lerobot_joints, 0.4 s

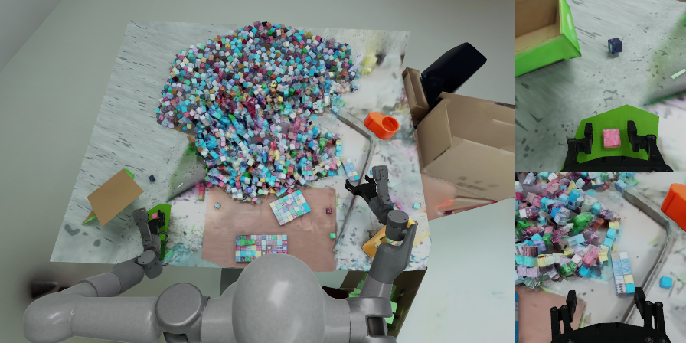R joints -7 15 23 -117 -11 56 49, 457 -324 160, 77 21 -60, 26 -97 -1, 70. L joints -58 87 125 -109 -89 -36 34, 331 472 32, 78 26 -56, 32 -95 0, 43. Camera 77 45 1252, 35 1 -94, 3 -100 0
{"right_j1.pos": -6.8, "right_j2.pos": 14.9, "right_j3.pos": 23.5, "right_j4.pos": -117.0, "right_j5.pos": -10.8, "right_j6.pos": 55.6, "right_j7.pos": 49.5, "right_grip.pos": 100, "left_j1.pos": -57.6, "left_j2.pos": 86.9, "left_j3.pos": 124.9, "left_j4.pos": -108.9, "left_j5.pos": -88.6, "left_j6.pos": -35.8, "left_j7.pos": 34.0, "left_grip.pos": 62}

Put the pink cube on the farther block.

{"right_j1.pos": -6.8, "right_j2.pos": 14.9, "right_j3.pos": 23.5, "right_j4.pos": -117.0, "right_j5.pos": -10.8, "right_j6.pos": 55.6, "right_j7.pos": 49.5, "right_grip.pos": 100, "left_j1.pos": -56.6, "left_j2.pos": 84.5, "left_j3.pos": 125.5, "left_j4.pos": -107.1, "left_j5.pos": -89.3, "left_j6.pos": -37.1, "left_j7.pos": 34.5, "left_grip.pos": 0}
